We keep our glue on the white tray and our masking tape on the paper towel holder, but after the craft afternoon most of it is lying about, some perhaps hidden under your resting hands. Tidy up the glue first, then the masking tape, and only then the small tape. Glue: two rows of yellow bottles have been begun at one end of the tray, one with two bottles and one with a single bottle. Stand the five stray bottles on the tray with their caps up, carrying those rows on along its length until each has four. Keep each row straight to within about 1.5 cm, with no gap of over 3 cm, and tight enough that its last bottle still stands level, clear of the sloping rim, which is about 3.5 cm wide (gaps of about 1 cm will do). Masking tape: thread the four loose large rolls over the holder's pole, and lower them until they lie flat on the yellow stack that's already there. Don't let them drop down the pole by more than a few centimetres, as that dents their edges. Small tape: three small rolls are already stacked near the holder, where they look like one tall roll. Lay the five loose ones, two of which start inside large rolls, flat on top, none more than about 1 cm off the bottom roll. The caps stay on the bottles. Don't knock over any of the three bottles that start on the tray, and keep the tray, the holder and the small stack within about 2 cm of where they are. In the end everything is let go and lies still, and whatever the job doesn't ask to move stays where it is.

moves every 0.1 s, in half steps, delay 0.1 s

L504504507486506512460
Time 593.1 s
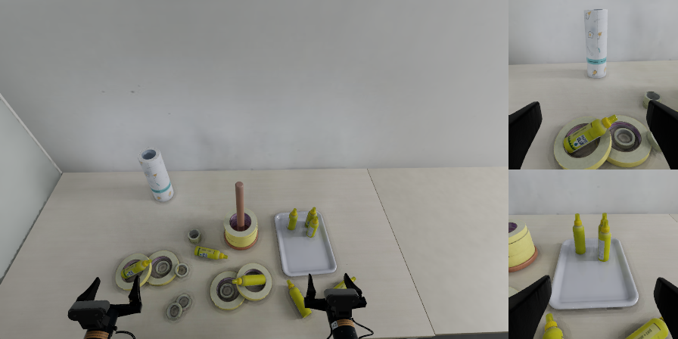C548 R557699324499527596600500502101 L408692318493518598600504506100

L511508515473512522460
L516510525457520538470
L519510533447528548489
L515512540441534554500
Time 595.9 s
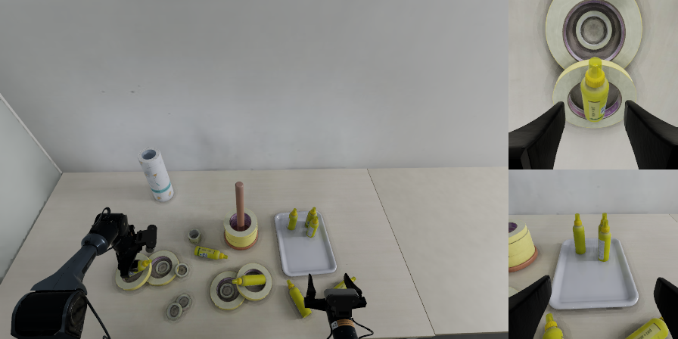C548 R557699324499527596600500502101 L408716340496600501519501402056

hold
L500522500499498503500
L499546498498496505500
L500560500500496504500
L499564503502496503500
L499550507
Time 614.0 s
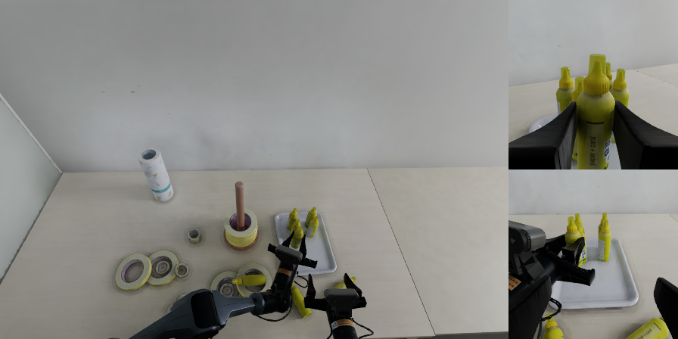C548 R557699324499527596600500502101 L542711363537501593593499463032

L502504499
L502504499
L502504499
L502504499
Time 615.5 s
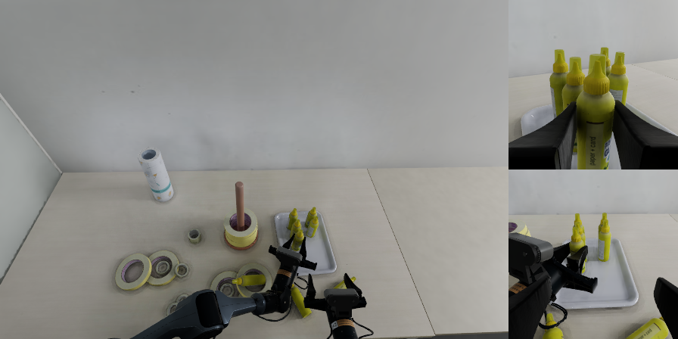C548 R557699324499527596600500502101 L544719364539502592592498461032

L500508509
L499500507
L497500506
L497500506
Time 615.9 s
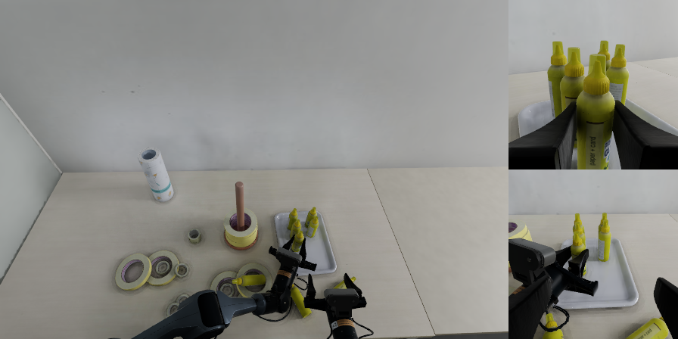C548 R557699324499527596600500502101 L544720364539502592592498461032

L497500506501498497524
L497500506501496497524
L497500506502498499520
L497502504
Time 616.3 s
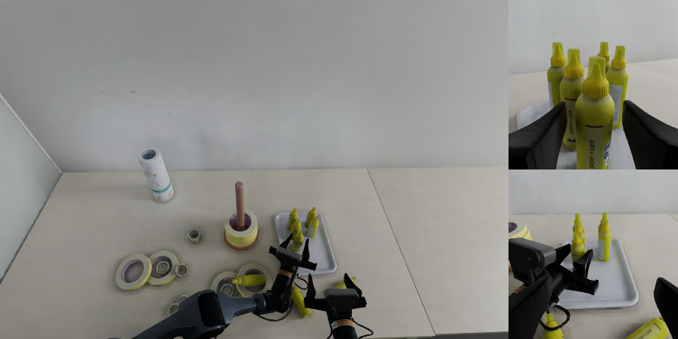C548 R557699324499527596600500502101 L544719365539501592592497461054

L495504503
L497504502
hold
hold
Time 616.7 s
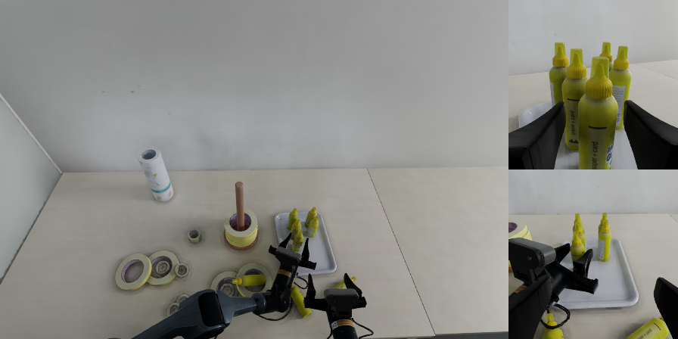C548 R557699324499527596600500502101 L544720365538501592592497462054

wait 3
L499472494
L496444489
L485396481497500499540
L476360474496502500540
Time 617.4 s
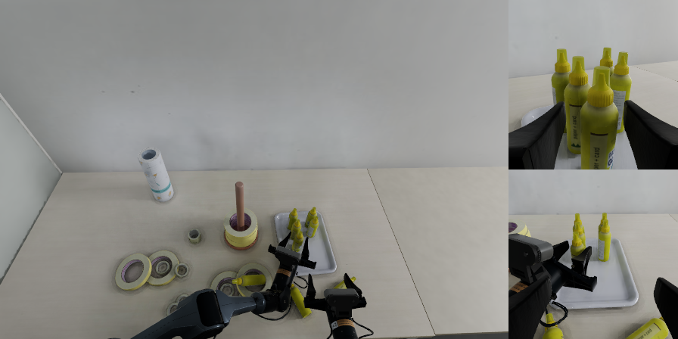C548 R557699324499527596600500502101 L542713365538500593593498462069

L443380472487504501530
L417414471480508502511
R493508499483494498460 L388462471472508504500
R484516500467490493460 L370488476469506501500
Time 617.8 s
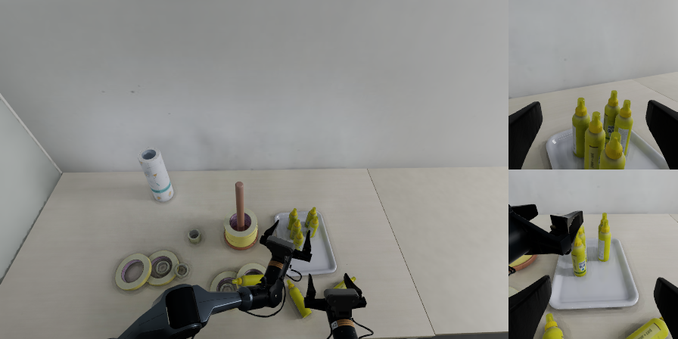C548 R557699324498528596600500502086 L530694361539507592592496461099

R475524500446484489469 L351498480469506501500
R470526500433480487489 L342500476468506500500
R464530502425476485500 L338502472469506499500
R463534500422474484500 L337504470469504499500
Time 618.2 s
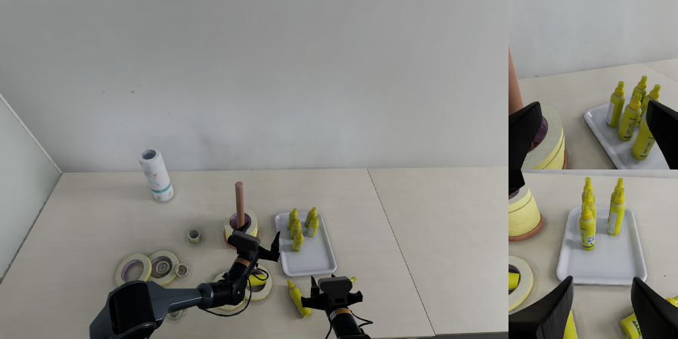C548 R552704323491560580599497513056 L503693358540522589592490461099

R463536500420476480500 L335506466469504499500
R464536497420478480500 L335508464469502499500
R464536497421478478500 L335512459472498499500
R463538495421480478500 L336514456473496501500
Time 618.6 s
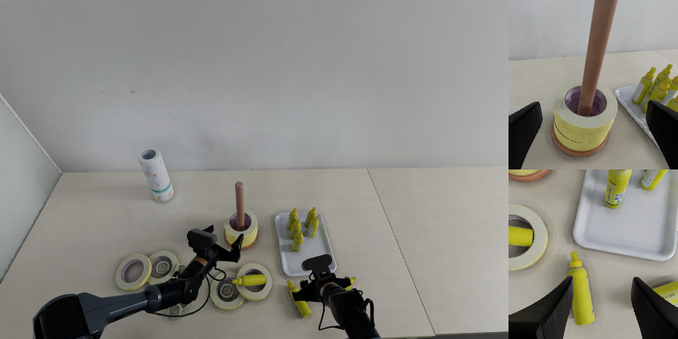C548 R546710323490589544596497529056 L474692354539534586592483464099

R464540493420480476500 L336514452473490501500
R466542489421482473500 L337514449474488503500
R472544486429484475500 L338516444475480505500
R478544485437488478500 L340518438474476507500
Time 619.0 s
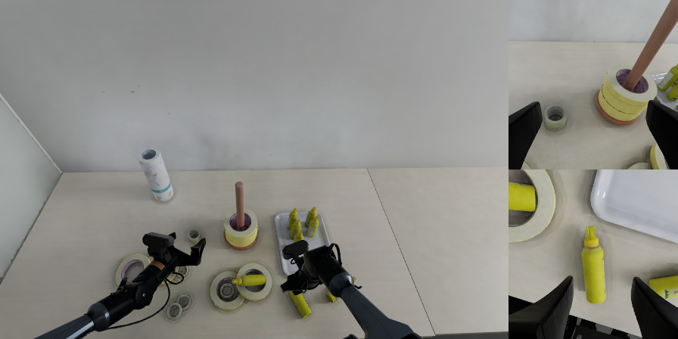C548 R540718322500600501592499539056 L446691347531543585595480475099

R488544484451492482500 L342516430473468513500
R496544484459496484500 L343516425472464516500
R499528487476498490500 L345516419470454519500
R500512491488498495500 L346514417469448522500
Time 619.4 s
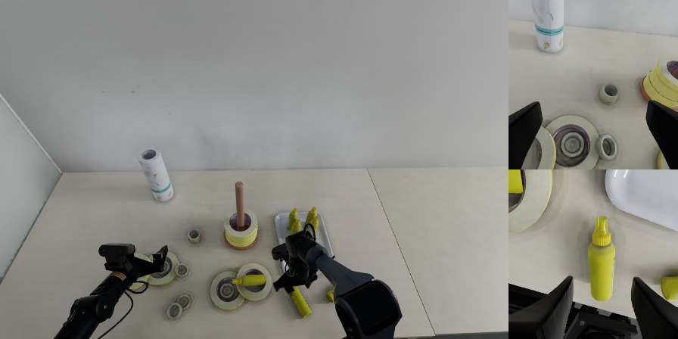C548 R539725321510597478591500542056 L418692337510555583599485498099

R499502494495500498500 L361506424472448520500
R500500496 L376498430477452520500
L403494442481462515500
R500500496 L424496451484468512500
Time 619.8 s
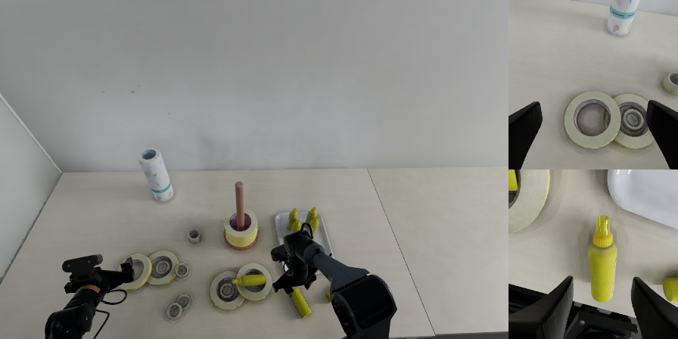C548 R539726320510597478591500542056 L396691326480564574596499528099

L457496469490482506500
L481498483493492504500
L496498493
L503498496
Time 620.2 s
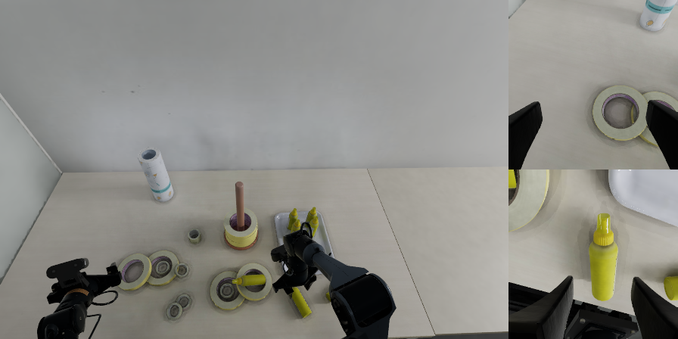C548 R539726320510597476591501542056 L390691322471566570593503535099

L505498497
L505500497
L505500497
hold
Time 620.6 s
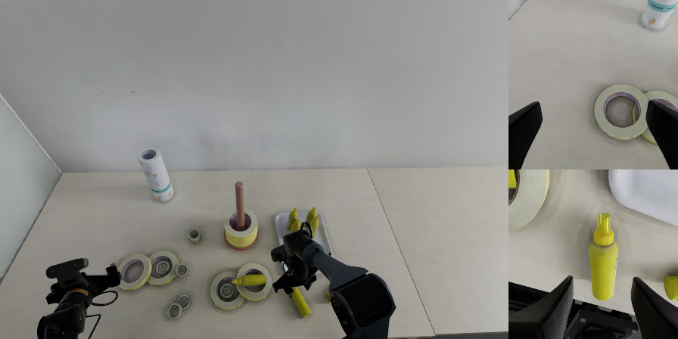C548 R539726320510597476591501542056 L390691322471566569593503536099

hold
hold
hold
R503522496491498496500
R506546494484496493500
